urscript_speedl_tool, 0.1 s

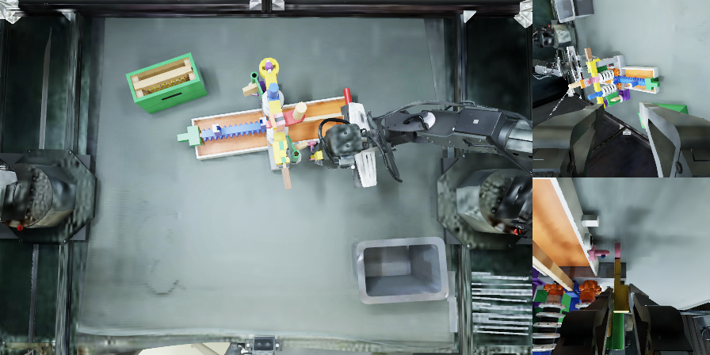R 103 644 90, -69 71 -10, 14 0 -99, 16. L -318 383 26, 71 70 -1, -70 71 5, 34. Camera 717, 0 100 7, 100 0 0

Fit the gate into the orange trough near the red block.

speedl(in_tool([0.001, -0.031, 0.009, -0.02, -0.01, 0.05]), a=5) # right
rq_move(255) # right
speedl(in_tool([0.008, 0.002, 0.004, 0.03, 0.04, 0.04]), a=5) # left
rq_move(115) # left
